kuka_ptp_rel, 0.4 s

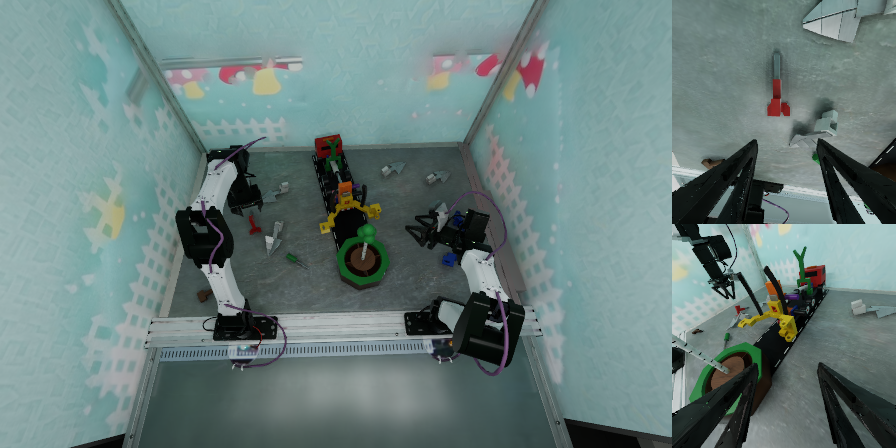R joints -18 63 30 -13 -63 -27, 280 -241 156, 59 74 -33, 70 -67 -25, 60. L joints -1 116 105 -83 0 -19, 368 301 116, -7 -1 -100, 31 -95 -2, 59. Camera -148 6 953, 48 0 -88, -2 -100 -1

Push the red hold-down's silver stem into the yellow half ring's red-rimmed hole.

R: GRIP(59.4)
L: PTP_REL {A1 1.32, A2 -1.44, A3 -3.08, A4 2.38, A5 0.66, A6 1.13}
L: GRIP(60.2)
